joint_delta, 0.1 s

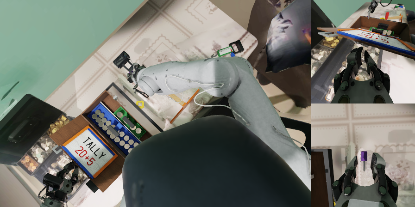R joints 5 -94 -56 -67 51 21 -2, 521 26 60, 52 27 -81, 47 -88 0, 40. L joints 70 -7 9 -89 39 3 68, 194 371 118, 73 -61 -30, -64 -77 0, 3. Camera 190 20 1054, 15 -5 -99, -32 -95 0

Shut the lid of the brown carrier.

R500500500500500500500501 L494519496462503511478499
